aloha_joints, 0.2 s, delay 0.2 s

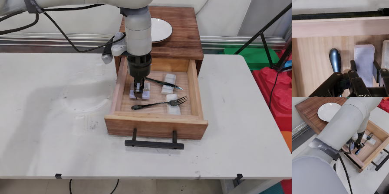R joints -137 -76 333 -75 -54 -85 -199, 550 1 59, 1 0 -100, 94 35 1, 31. Camera 113 -214 622, 59 25 -77, 41 -91 1
[-2.396, -1.335, 5.804, -1.303, -0.948, -1.483, -3.481, 0.35]

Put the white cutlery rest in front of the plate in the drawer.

[-2.408, -1.330, 5.798, -1.315, -0.958, -1.467, -3.475, 0.00]
